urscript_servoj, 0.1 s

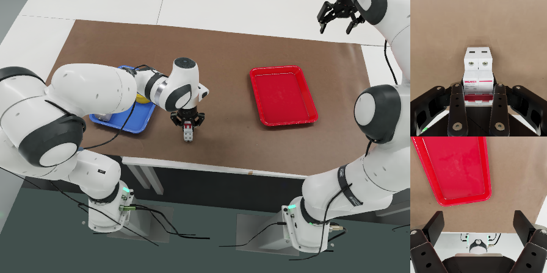R joints 3 1 0 -85 -2 80 2, 528 -384 377, -10 -3 -99, 4 -100 3, 88. L joints -16 -13 -34 -148 -17 131 -37, 270 113 50, -16 -1 -99, 8 -100 0, 37. Camera -235 9 988, 45 3 -89, 10 -100 2
servoj([0.0515, 0.0181, -0.0032, -1.4805, -0.0289, 1.4003, 0.0281]) # right
rq_move(1) # right
servoj([-0.2822, -0.2355, -0.5889, -2.5767, -0.3026, 2.2818, -0.6513]) # left
rq_move(148) # left

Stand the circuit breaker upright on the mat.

servoj([-0.2784, -0.2382, -0.5911, -2.5694, -0.3029, 2.2726, -0.6516]) # left
rq_move(254) # left
